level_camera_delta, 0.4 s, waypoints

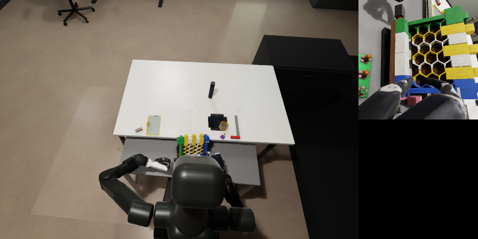R 175 1219 475, -63 54 56, 3 -70 71, 16, tips -10 90 171, -11 128 185, -17 88 124, -37 96 123, -56 103 119. L -54 1270 465, 73 19 65, 54 42 -73, 0, tips -10 107 162, -12 139 166, 6 108 114, 22 106 114, 43 109 112. Camera 1281, 1 85 53, 100 -1 0

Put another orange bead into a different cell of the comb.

R505553435457513531506t500500500r500500500 L500500500t500499500i500499500
